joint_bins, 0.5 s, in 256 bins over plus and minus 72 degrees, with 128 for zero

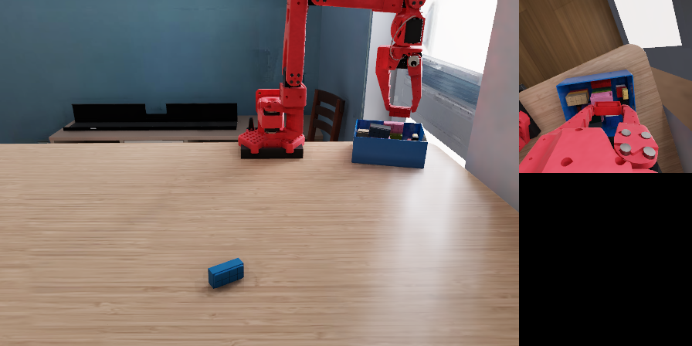R joints -93 3 1 86 -24, -8 204 82, 0 0 -100, 40 92 0, 31. Camera 653 -26 238, -92 1 -38, 1 100 0

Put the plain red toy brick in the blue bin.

121 127 131 126 130 45
